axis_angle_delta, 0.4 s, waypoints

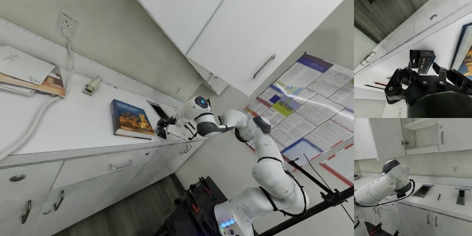R 573 119 29, 36 -29 -89, 57 82 -4, 76. Camera 241 692 357, 46 -84 -29, -60 -53 60

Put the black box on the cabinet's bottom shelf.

position: 0.5 1.0 -0.7; rotation: 0.93 -0.35 -0.13 1.8; gripper: 2.1
